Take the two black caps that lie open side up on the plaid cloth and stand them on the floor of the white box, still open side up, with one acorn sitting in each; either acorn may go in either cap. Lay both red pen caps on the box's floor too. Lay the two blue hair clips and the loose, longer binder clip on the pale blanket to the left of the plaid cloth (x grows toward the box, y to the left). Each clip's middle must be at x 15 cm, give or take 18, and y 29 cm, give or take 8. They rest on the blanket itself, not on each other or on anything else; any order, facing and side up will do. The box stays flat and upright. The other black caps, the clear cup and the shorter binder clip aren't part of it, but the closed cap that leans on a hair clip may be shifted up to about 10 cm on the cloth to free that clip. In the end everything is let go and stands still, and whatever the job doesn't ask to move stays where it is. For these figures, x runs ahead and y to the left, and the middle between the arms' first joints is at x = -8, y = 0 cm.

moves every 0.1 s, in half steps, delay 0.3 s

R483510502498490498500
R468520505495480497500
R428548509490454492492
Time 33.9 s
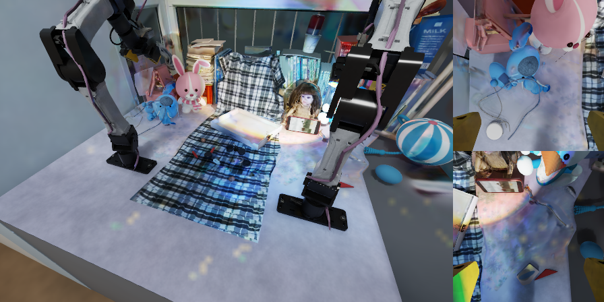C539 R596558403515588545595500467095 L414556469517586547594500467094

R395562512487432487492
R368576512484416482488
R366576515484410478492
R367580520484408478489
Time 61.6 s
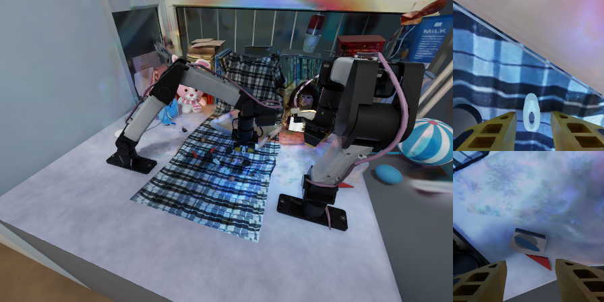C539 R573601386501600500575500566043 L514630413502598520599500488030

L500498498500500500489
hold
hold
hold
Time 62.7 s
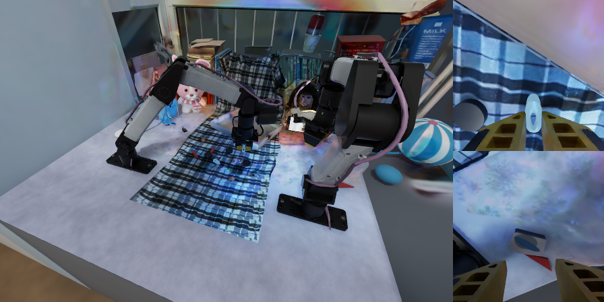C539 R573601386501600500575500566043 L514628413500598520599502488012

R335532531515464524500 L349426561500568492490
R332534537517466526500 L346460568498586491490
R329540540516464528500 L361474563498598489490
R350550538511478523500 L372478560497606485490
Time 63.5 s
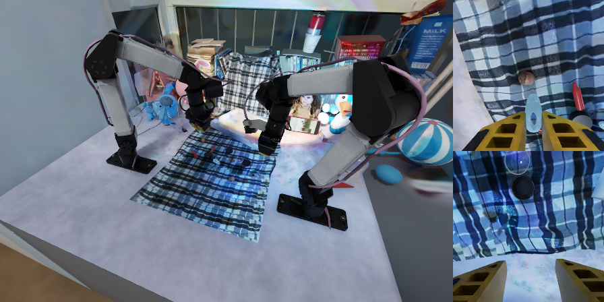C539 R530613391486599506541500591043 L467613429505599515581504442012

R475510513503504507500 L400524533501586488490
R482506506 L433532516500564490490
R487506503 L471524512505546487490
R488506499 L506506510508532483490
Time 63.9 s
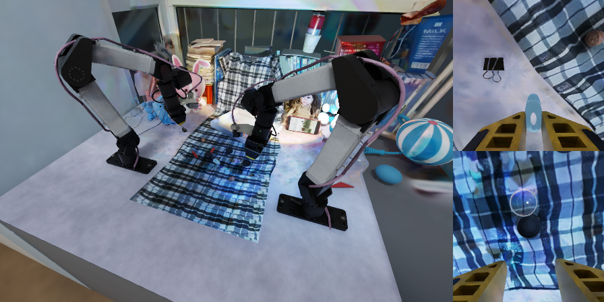C539 R522618394484598508543500590043 L442614440512599509552501415012

R488506499 L517496508508520483490
R490506498 L519488508507512485490
R492504498 L517488506505508487490
R494500499 L516488503505504487490
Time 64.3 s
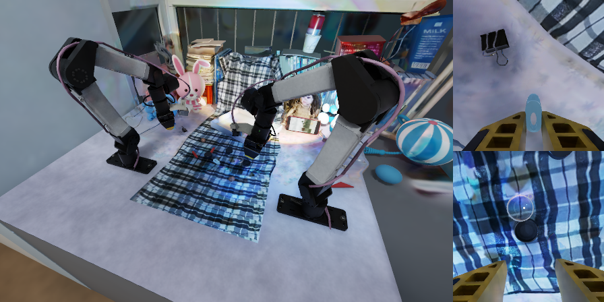C539 R521618395483598509544499590043 L433619441513599503534499406012

L516488503505502487490
L514488503505502489490
L510492502504502493490
L506496501
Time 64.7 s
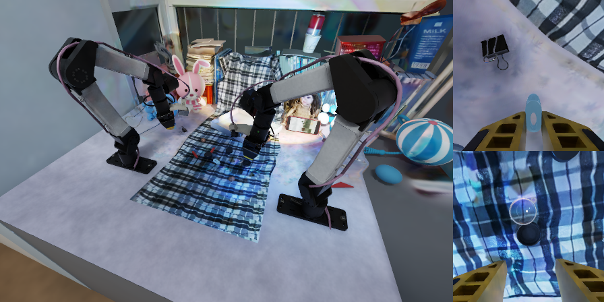C539 R520619395482598508543500590043 L434619441515599504531499405012

hold
hold
hold
hold
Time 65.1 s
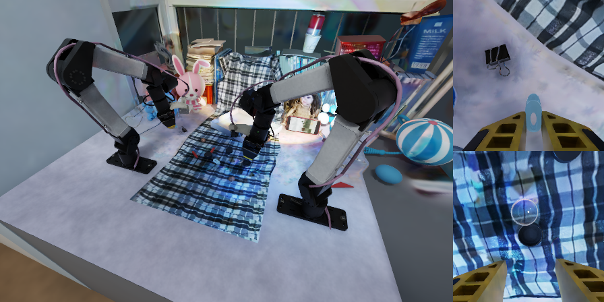C539 R520619395482598508543501590043 L436618442519598506530500405012

R497506503500490500500 L498512500
R493512505500480500500 L498524500
R488524508502470500500 L498540500
R485532511502464500500 L500550502
R485538511503472503500 L503548505
R486544509503482503500 L505544507
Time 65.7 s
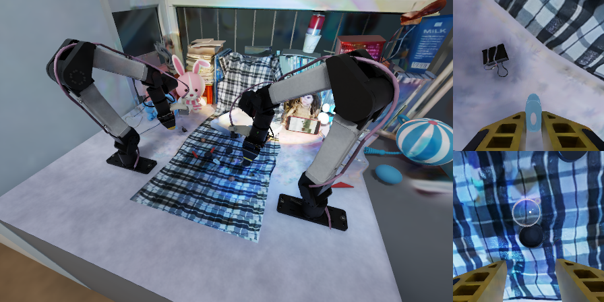C539 R519620395482598506540501592043 L435620441519598506530500405012

R489540506503490503500 L506532510
R491534504504492501500 L504528509
R493520505504494501500 L503520507
R495510503504494501500 L501514504
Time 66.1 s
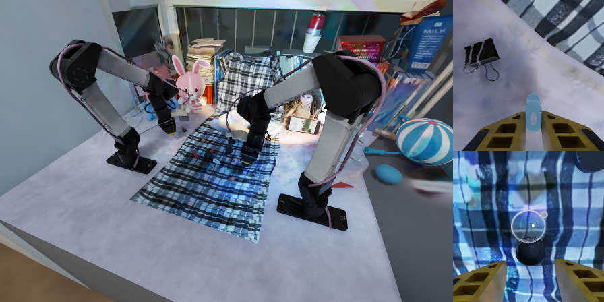C539 R517626396482598504530502596043 L435627441519598505530499405012

R500504502 L502508502
R502504498 L500506500
R503504497 L498508498
R503506497 L497506497
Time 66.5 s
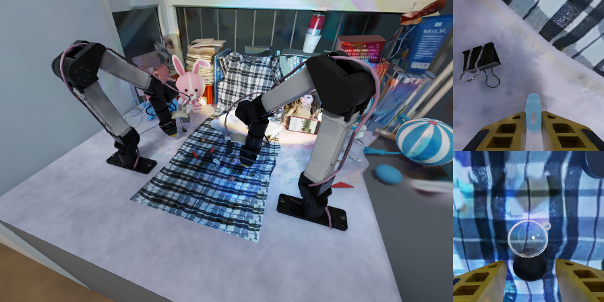C539 R516629397481598505528501596044 L436629442520598507530501405012

R503504497 L498504500
R502502498
R502502498500500500477 L498502500498498502516
R502500500500500500477 L498500500500498500516
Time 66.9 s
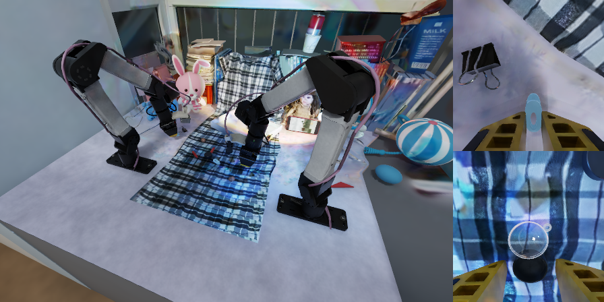C539 R516630396481598505527500596044 L436629442520598506530500405012

R502500500500500500487 L500498500500500500513
R502498500500502500491
R502498500500502500491
R502498500500502500491
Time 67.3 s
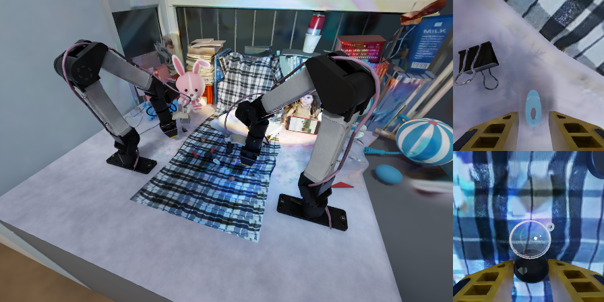C539 R516630396481598505526500597030 L436630442519598506530500405026

R506486499
R513476497
R517452498
R519430496
R518408522
R514396548
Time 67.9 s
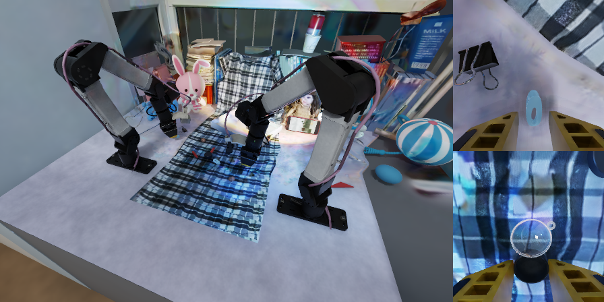C539 R516629396481598504526501597030 L436630442519598506530500405026

R513414560500522502490
R515440554498544500490
R517476536490572498490 L500476502
R517492534490596498490 L502452502
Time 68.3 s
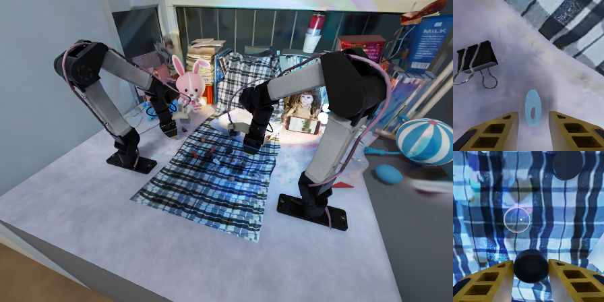C539 R518616401480598508528498596030 L435630441519598505530499405026

R517494543494612499490 L513416495
R517490555500622500490 L524392485
R515490561502626498490 L550408450499516506500
R515490563502628498490 L570434417495532513500
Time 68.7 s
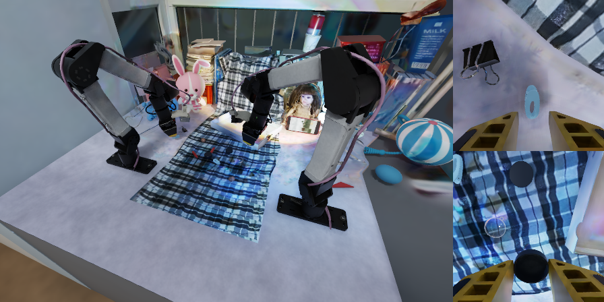C539 R520612407483598511556500583030 L436626442519598506530500405026

R515490563504628499490 L587474392495560521500
R517490561504628499490 L596494390498576526500
R518492557505628497490 L605506394504588530500
R519492553505628497490 L612506400508594526500
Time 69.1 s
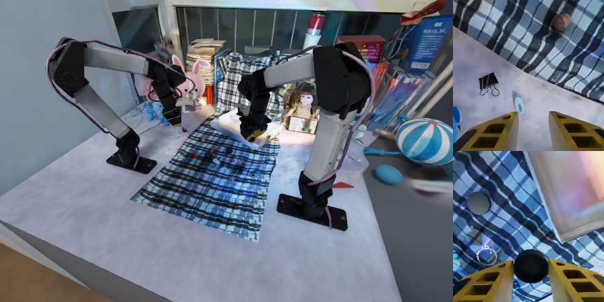C539 R522612413492598516592501540030 L447610435522597506514503401026

R520496547505628495490 L615506405509600523500
R523496544503630495490 L613506406509604523500
R526512557503602495490 L598524417508582518500
R529526572503576495490 L582542428507560516500
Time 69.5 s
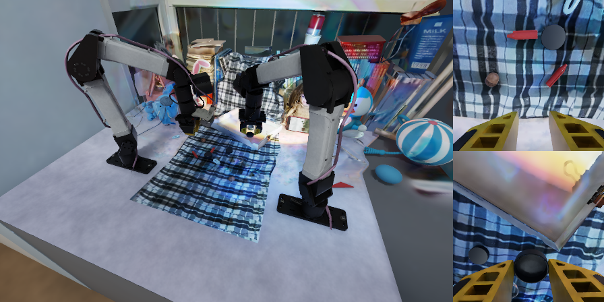C539 R522612420502598518599501483030 L467610416510600498465502406026

R532534567504548493490 L548550451506532511500
R527532555504528493490 L534548469505516507500
R517514534506514493490 L520530486505508503500
R510500527509508496490 L517516496
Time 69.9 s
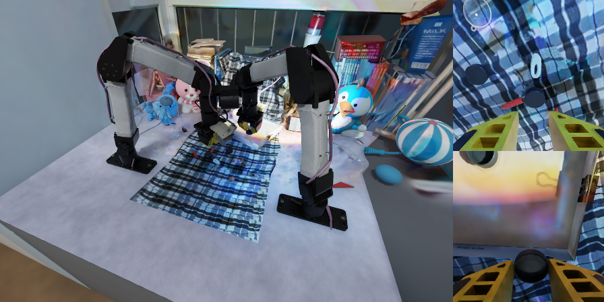C539 R523616428510599514581500441030 L484614401502600498430500429026

R509492523509506496490 L513510499
R510492521509506496490 L511508498
R512492519507506495490 L509510498
R513492517507506495490 L507510497
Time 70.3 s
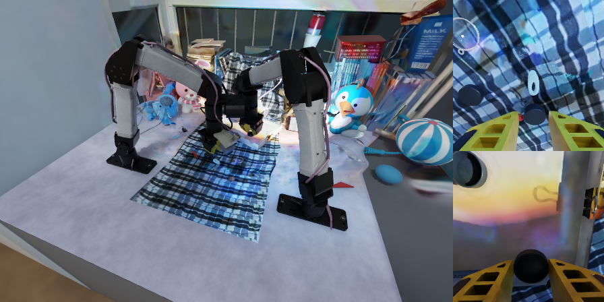C539 R524620431512599512577499436030 L486617399499600499427499432026

R511492517505506495490 L507510497
R508494512505504497490 L504506499
R503498505
R502504498
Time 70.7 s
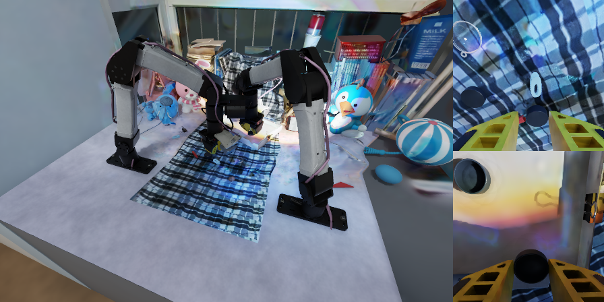C539 R525619433513598514576499435030 L487618398499600500426500432026

R501504496
R501504496
R501504496
R501504496
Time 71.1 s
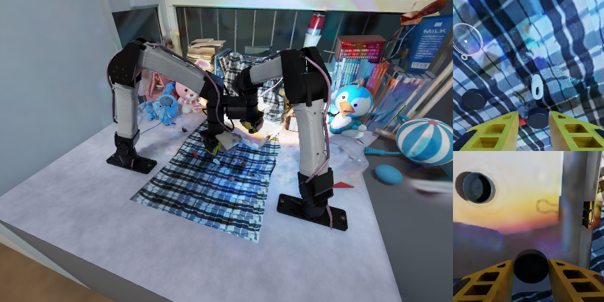C539 R526618434514598516575500434030 L488618398499600501426500432026

R501504496
R501504496
R501504496
R501504496
R500504498
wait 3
R498516500 L495518495500494500500
R498532500 L492536492500488500500
R500546500 L490556492500488502500
R498548502 L489566495500488502500
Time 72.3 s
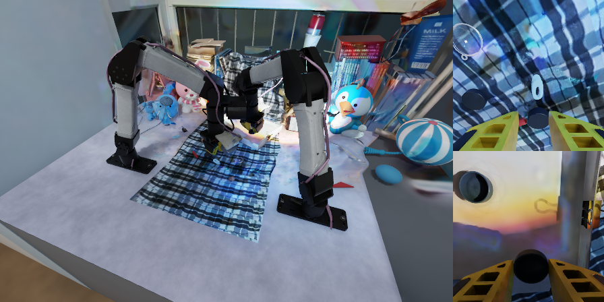C539 R526619434514598515575500434030 L488618398499600501426500433026

R497540505 L496560499500490500500
R494530509 L498548500498492498500
R493516511 L502528500498494498500
R494506509 L500516500
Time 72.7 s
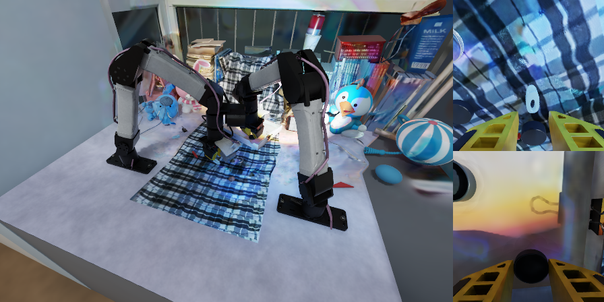C539 R527626433515598513575497434030 L486625397498600501428499431026

R496502507 L498510500
R497502505 L494510501
R497502503 L492508500
L490508500
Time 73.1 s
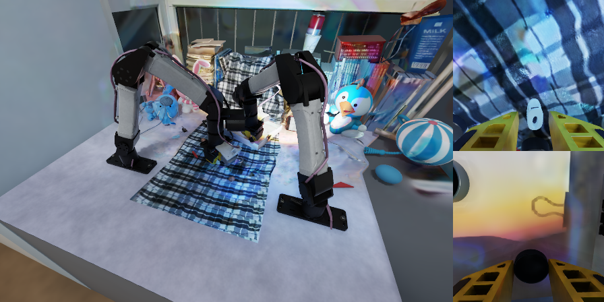C539 R526629433515598514575498434030 L487629397500600501428500430026

L492506500
L496504499
hold
hold
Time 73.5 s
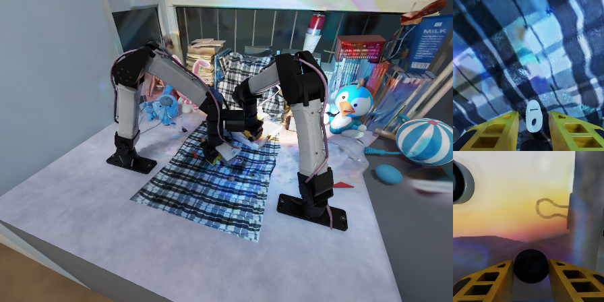C539 R526629434514598515575499434030 L487630397499600501429500429026

R500502500498500500514 L498500500500500500480
R500502500498500500514 L498500500500500500480
R498500500498500500511 L500500500500500500491
R498494500 L500498500500500500495
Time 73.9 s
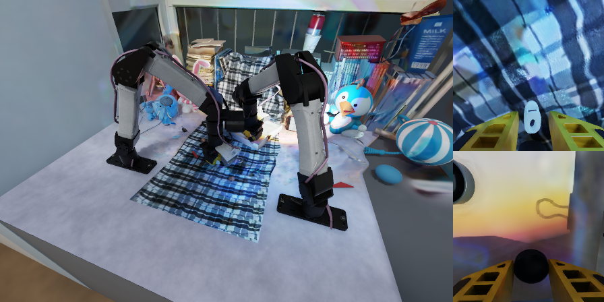C539 R526629434514598515575499434032 L487630397499600500430500429021

R498492500 L500498500500500500495
R498492500 L500498500500500500495
R498492500
R498492500
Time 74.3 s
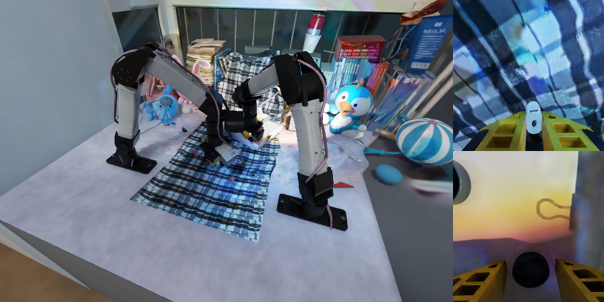C539 R526630434514598514575499434043 L486630397499600500430499429012

R498492500
R498492502
R497494503
R497496503
hold
L500478500
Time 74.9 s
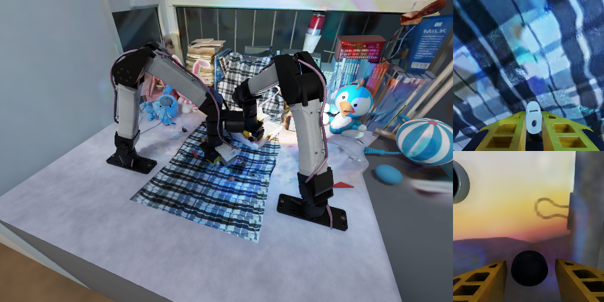C539 R526629434515598514575498434043 L486630397499600500430499429012

L500458500
L492422507
L487390512
L457386527501490494490
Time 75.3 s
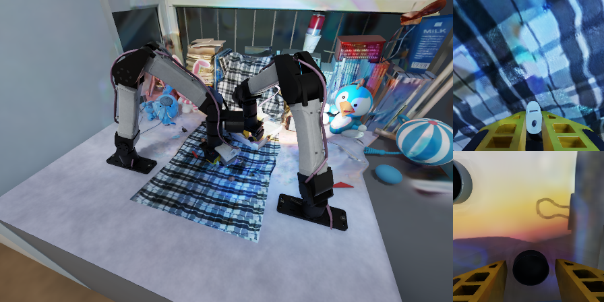C539 R526629434515598514575498434043 L486630397498600500430499429012

L429396544501478496490
R500474500 L399434559500448500490
R500452500 L381470564499422504490
R481416492 L376492563499404506490
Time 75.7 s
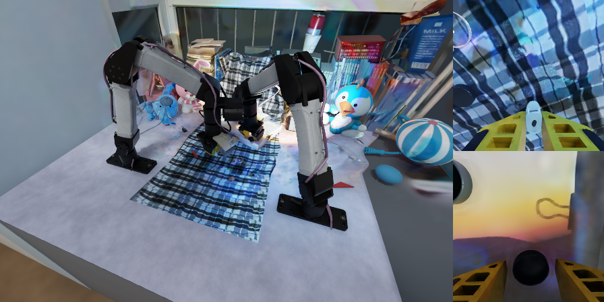C539 R526629434514598514575498434043 L484617399500600500432500427012

R463390482 L382494562500396502490
R418400455493484505493 L390490562502392498490
R379426426484466507493 L392490562502392498490
R352466402471448510486 L395496559502392498490
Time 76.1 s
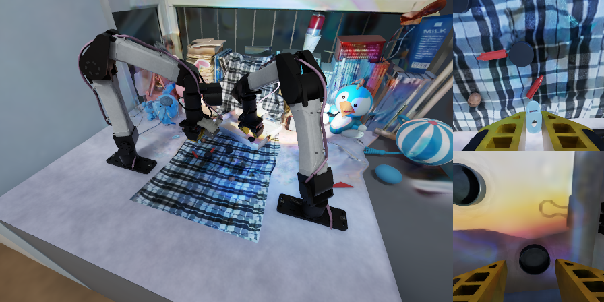C539 R525623435514598514575499433043 L465612409498600499463499407012

R343494396463438510490 L398502555502392500490
R361536408464448506491 L405518549502420500490
R381566416467458501500 L414534546502450500490
R423572434474476496500 L437538535502478498490
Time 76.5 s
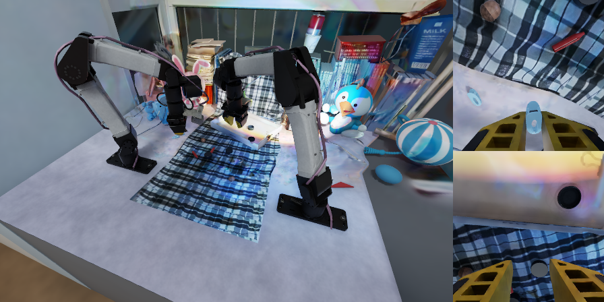C539 R503609428504599515586504449030 L447611419499600499519499402012

R450562456484488497500 L461534528505496497490
R476538478492496498500 L489518520508506493490
R490522492 L500506516508508493490
R497520495 L505498513508506493490
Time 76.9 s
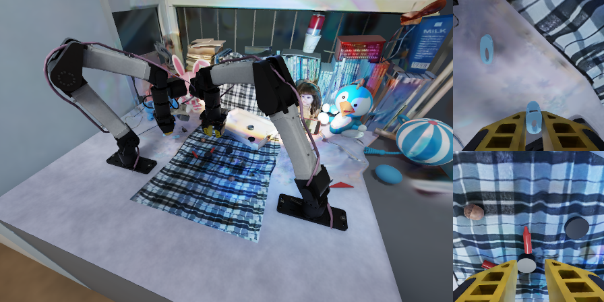C539 R484615417500600502595501468024 L433617425497600497550499413012

R499520496 L504498511505504495490
R499520494 L502498509505504495490
R499518494 L502498509505504497490
R501518494 L501498506505504497490
